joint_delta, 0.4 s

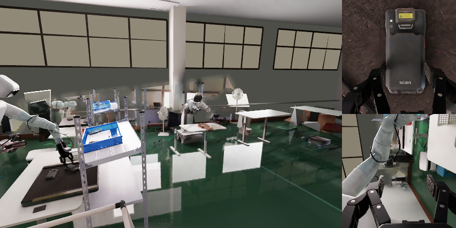R joints 61 -13 -73 76 -8 -84 53, 221 -96 460, 5 99 -16, 0 -16 -99, 68. L joints -67 51 62 -67 112 46 -65, 467 195 71, 35 -30 -89, -70 -71 -3, 59. Camera 898 -1632 938, 32 92 -21, 95 -33 0

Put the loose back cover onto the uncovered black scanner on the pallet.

R500500500500500500500499 L510511499531488483528489
